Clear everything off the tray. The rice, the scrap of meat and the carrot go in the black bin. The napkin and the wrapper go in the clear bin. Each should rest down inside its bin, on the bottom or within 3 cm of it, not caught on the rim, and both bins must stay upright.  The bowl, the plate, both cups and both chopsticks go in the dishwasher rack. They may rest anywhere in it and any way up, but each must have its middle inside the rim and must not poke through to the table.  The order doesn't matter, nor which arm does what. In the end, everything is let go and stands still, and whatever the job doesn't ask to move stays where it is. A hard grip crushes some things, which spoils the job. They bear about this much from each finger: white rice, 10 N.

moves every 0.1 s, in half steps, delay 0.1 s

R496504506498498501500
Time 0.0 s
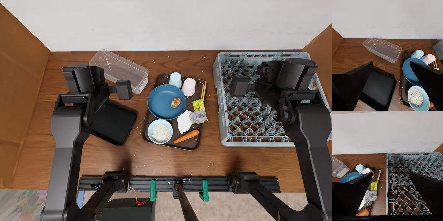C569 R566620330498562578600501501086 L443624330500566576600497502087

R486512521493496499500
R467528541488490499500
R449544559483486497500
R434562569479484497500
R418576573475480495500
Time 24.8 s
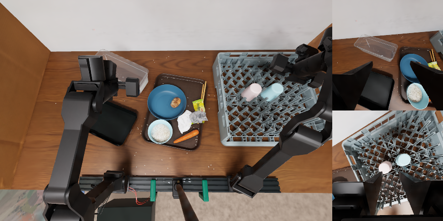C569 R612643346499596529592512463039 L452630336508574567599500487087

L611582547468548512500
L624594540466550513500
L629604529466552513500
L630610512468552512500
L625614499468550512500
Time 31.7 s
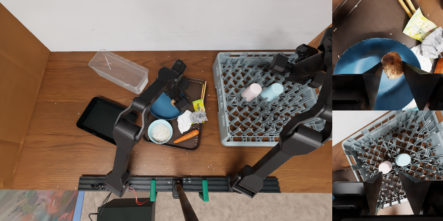C569 R612643346499596529592512462039 L507684337521598502558489419038

L431418452499462498490
L432418450500462500504
L458450470500478500500
L486484489500494500500
hold
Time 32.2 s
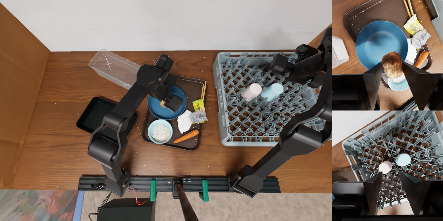C569 R612643346499596529592512462039 L494666328520598508577489437038

hold
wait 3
L490502507500496500500
L461510520500490500500
L418520537500480500500
L377530549500472500500
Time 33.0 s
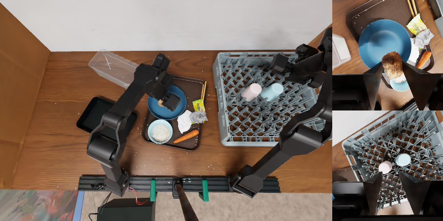C569 R612643346499596529592512462039 L489668331520598508579489440038

L344538550500464500500
L322544539499460503500
L306548520498456501500
L303546501500456500500
L311544482501458502500
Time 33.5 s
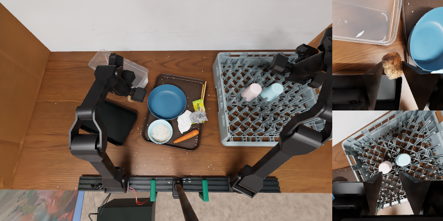C569 R612643346499596529592512462039 L447678339516598514595489469038

L332540466498462501500
L360534459498468501500
L396524463500476500500
L443516475500486500500
L477508489
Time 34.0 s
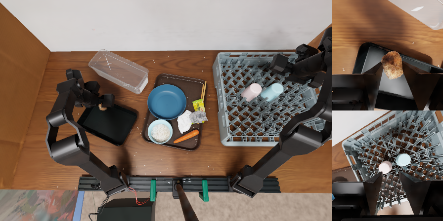C569 R612643346499596529592512462039 L412686331511598518599490497038

L496502497
hold
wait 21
L491502491500498500500
L481500485500496500500
L477502478500494500500
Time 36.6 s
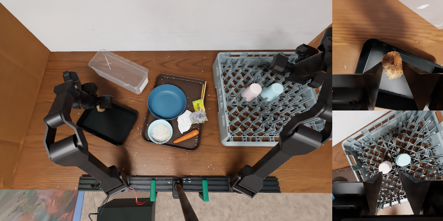C569 R612643346499596529592512462039 L409686330510598518599490499038

L484500486
L494512492
L498522501
L500530500
L500532500
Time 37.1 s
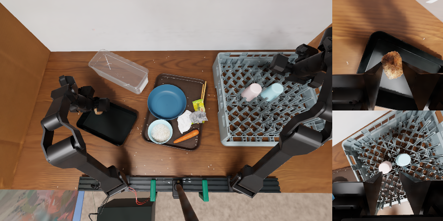C569 R612643346499596529592512462039 L406689327510598518599490501038

L503532501
L500530500
L500528500
L500516500499500498515
L500504500499500498515
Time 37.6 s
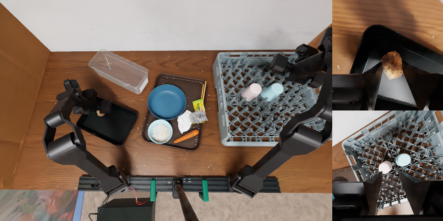C569 R612643346499596529592512462039 L406696327510598518599490501040

L500500500500500500510
hold
hold
hold
hold
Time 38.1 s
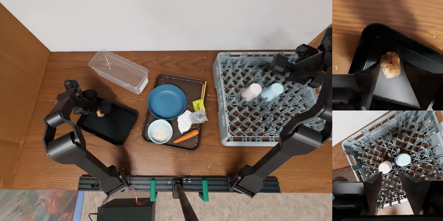C569 R612643346499596529592512462039 L407697327510598518599489501051

L500454500
L501410497
L521398485503500501519
L544418462501500502519
L553430459502500504508
L552430458
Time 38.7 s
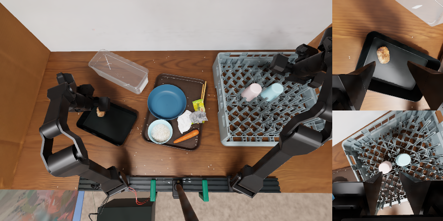C569 R612643346499596529592513462039 L412677324510598519600490501071

L553428459
L553426459503498501500
L530454476
L509484491
hold
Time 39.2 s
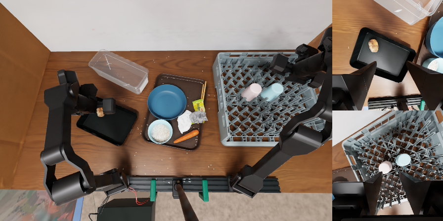C569 R612643346499596529592513462039 L422662315508598520600491502069

hold
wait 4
R486506507501498502500
R446520523498490505500
R393542541496480509500
R341562549494470514500
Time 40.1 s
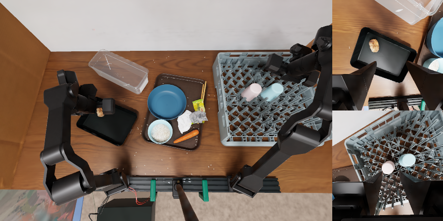C569 R605645349496596529593514467039 L422662315508598520600492502069

R302578543490464516500
R277586519487460518500
R263590493484458517500
R267590466483458515500
R290582445484462513500
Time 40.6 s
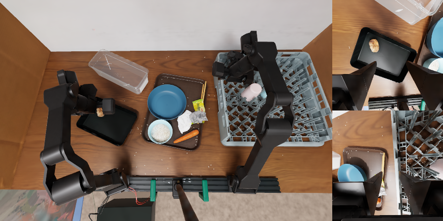C569 R552665353475596514597526496039 L422662315508598520600492502069

R326572431484468508500
R373554435487476505500
R426534457492486502500
R473516482496494502500
R496502497
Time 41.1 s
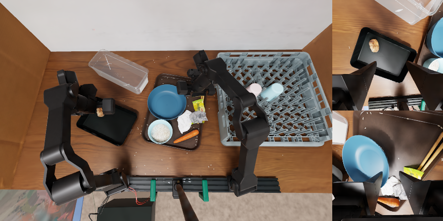C569 R519678339468595498594532514039 L422662315508598520600492502069

hold
hold
hold
R495512498499500498494
R491522496500498500494
R487528491
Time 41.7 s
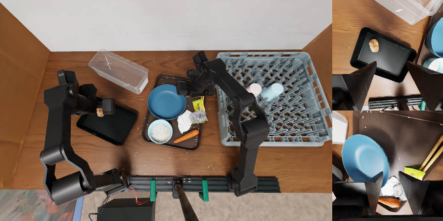C569 R518679339468595498594532514033 L422662315508598520600492502069

R487528493
R491520496
R490520498
R493526499
R490530498
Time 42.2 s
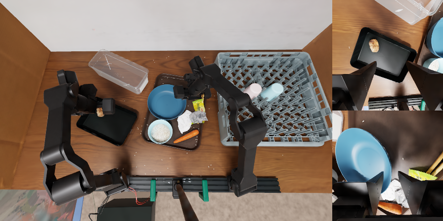C569 R516685338468595498593532515034 L422662315508598520600492502069

R488528499
R493520499
R499512498499500498466
R499504498499500498466
R500500500500500500481
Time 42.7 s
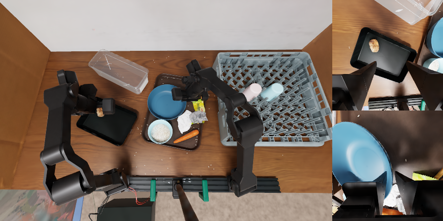C569 R514690337468595498594532515010 L422662315508598520600492502069

hold
hold
hold
R501460497
R500420496
R522402491501514502498
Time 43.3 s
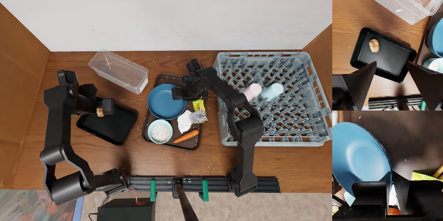C569 R514685337468595498594532515002 L422662315508598520600492502069

R546410484500530500498
R562414480498538501498
R562414480498538501498
R537450488500522500498
R512484496500508500498
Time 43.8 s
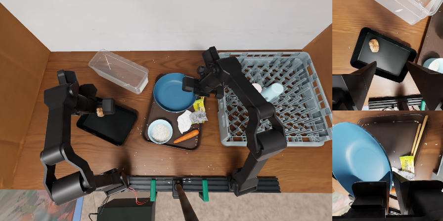C569 R524665334468595504595532494002 L422662315508598520600492502069

R499504498
hold
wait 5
R508500503
R528498511500508500498
R557498520502520499498
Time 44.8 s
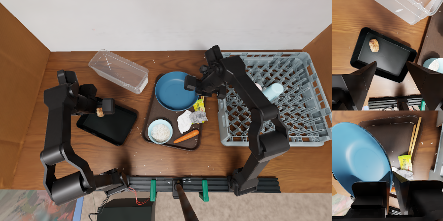C569 R527662335468595506594532489002 L422662315508598520600492502069

R588500527500530500498
R616498530500538500498
R641496525500544500498
R658498516500552500498
R673498504500556500498
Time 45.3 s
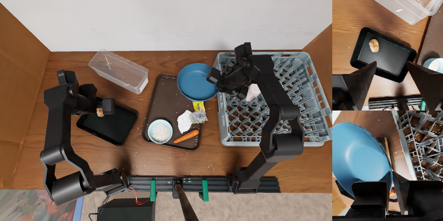C569 R554662341471595515587532462002 L422662315508598520600492502069

R685496489500560500498
R691498470500562500498
R690496450500562500498
R684496433500564500498
R675498416500564500498
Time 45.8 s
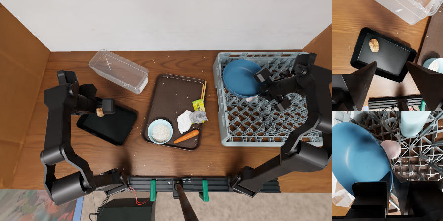C569 R601661336483595527555532423002 L422662315508598520600492502069

R659498403500562500498
R642498396500558500498
R621498394500554500498
R599498396500548500498
R579498404500540500498
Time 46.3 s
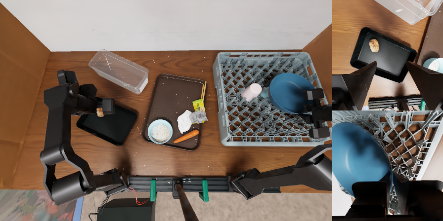C569 R638660311499595532511532406002 L422662315508598520600492502069

R558500421500532500498
R542500441500524500498
R523502466500514500498
R509500487
hold
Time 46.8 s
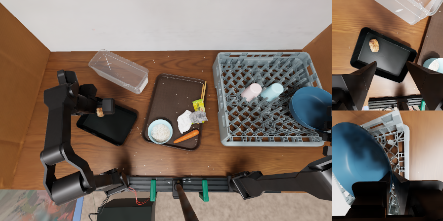C569 R650660296506595532490532406002 L422662315508598520600492502069

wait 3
R500512500
R500524500
R500532500
R501530502
R503524501
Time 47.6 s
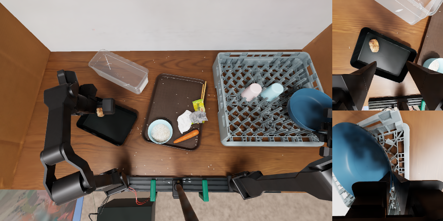C569 R650665296506595532490533406002 L422662315508598520600492502069

R500514500500502500524
R500506500500500500524
R500500500500500500519
hold
hold
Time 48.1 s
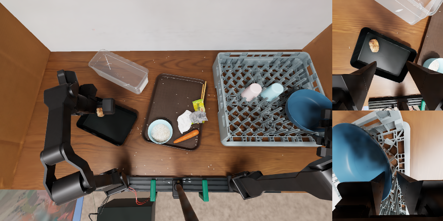C569 R650667296506594533490533406026 L422662315508598520600492502069

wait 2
R499452489
R494404480
R472392489495488494514
R448408508489474492514
R462450513493480495507
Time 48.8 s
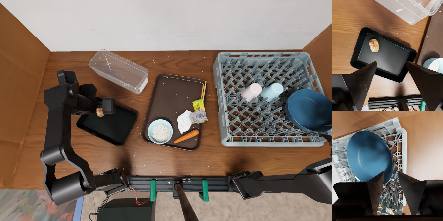C569 R647650295506595531495531405037 L422662315508598520600492502069

R487484502496492497500
hold
hold
hold
hold
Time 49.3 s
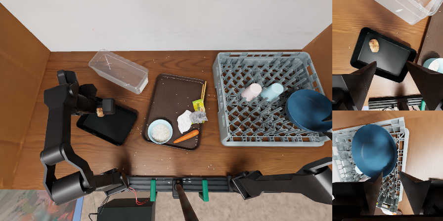C569 R644646295507596529502529404040 L422662315508598520600492502069

L505502506
L516500523
L534500545497500499500
L558500565
L583504579496500502500
L609510586
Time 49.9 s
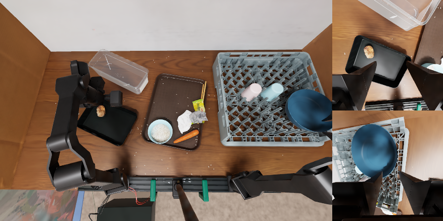C569 R644646295507596529502528404040 L431663325508598519600492501069

L633514589
L661522582
L684528570
L703534551
L713540526
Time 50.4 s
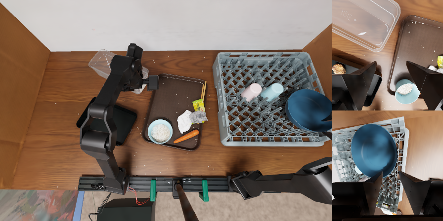C569 R644646295506596528502528404040 L469669345506598518600494501069

L715544503502498499500
L705546479504498498500
L689546462
L665544450504498498500
L632538451
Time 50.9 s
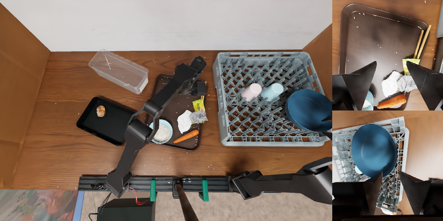C569 R644646295506596528502528404040 L520680342505598520600495502069

L595530456503498496500
L555516472
L521508489
hold
hold
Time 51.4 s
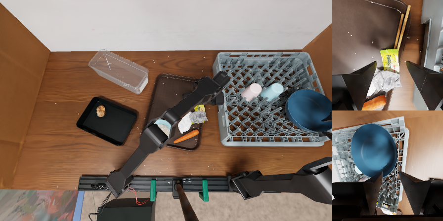C569 R644646295506596528502528404040 L537686334506597522600493503069

hold
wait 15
L497512499495502496500
L496522500491504491500
L495530498487506488500
L497524499491504491500
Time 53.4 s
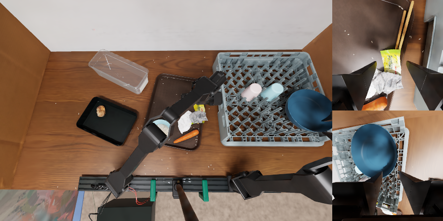C569 R644646295506596528502528404040 L536689334510598518599490502069

L500524500
L500526500
L502528499
L490518503499500507500
L477508507500498513500
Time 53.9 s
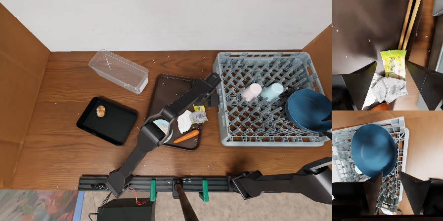C569 R644646295506596528502528404040 L536695334513598515599487501069

L472502512501496515500
L471502508499498516500
L481512507500498513500
L485522505498498514500
L487516505500498509500
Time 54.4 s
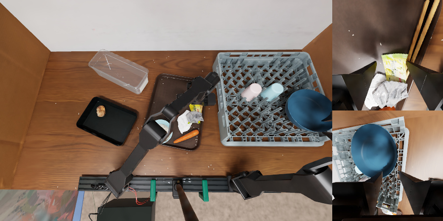C569 R644646295506596528502528404040 L529696337500599515600499503069

L483506506
L477504507
L472500512
L474502511
L478500509
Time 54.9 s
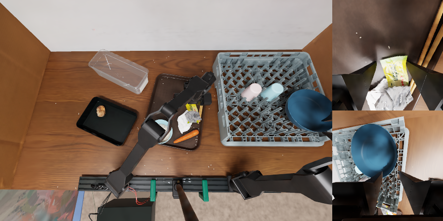C569 R644646295506596528502528404040 L524698338497599515600503504069

L482502505
L488492504
L495484503
L520470490
L540462482
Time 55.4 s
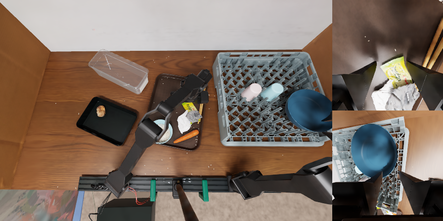C569 R644646295506596528502528404040 L521696340497599515600502504069

L533476485
L511494495
L497504504
hold
hold
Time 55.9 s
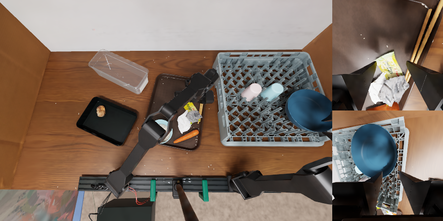C569 R644646295506596528502528404040 L526692338497599515600502504069

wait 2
L497504495500486500500
L495510489497472499500
L492514488497464499500
L494512492499462498500
L495514489499464498500
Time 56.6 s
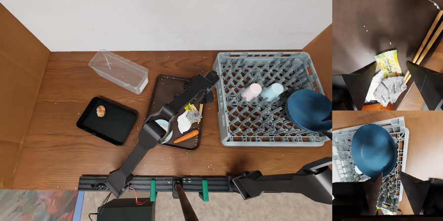C569 R644646295506596528502528404040 L525694336494599514598502522069

L493514490499462498500
L496518493499478498500
L499526498500494500500
L501518502
L503506501
